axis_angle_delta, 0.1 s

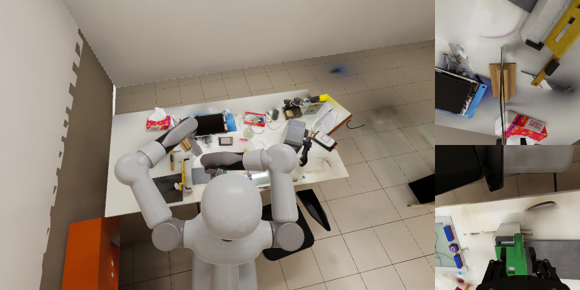R 307 26 125, -5 -18 -98, -2 98 -18, 32. L 580 251 225, 37 25 -89, -56 83 0, 27. Camera -80 33 1331, 46 1 -89, 0 -100 -1

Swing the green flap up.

right position: -1.3 0.0 -2.3; rotation: -0.18 0.17 0.97 6.0; gripper: 3.3
left position: 1.7 -0.4 0.2; rotation: 0.50 -0.82 0.27 3.2; gripper: 2.8
